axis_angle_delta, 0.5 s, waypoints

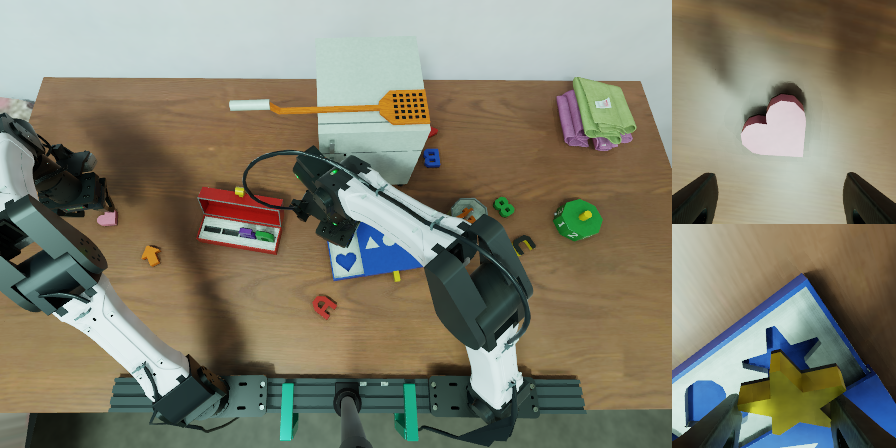R 324 10 54, 6 -3 -100, 89 -45 7, 41. L 364 537 62, -2 -1 -100, 17 -99 1, 60. Camera 67 33 794, 34 -1 -94, 0 -100 1

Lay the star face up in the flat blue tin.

right position: 0.0 0.1 -1.8; rotation: -0.06 -0.11 0.99 0.4; gripper: 3.5
left position: 0.0 0.0 0.0; gripper: 6.1
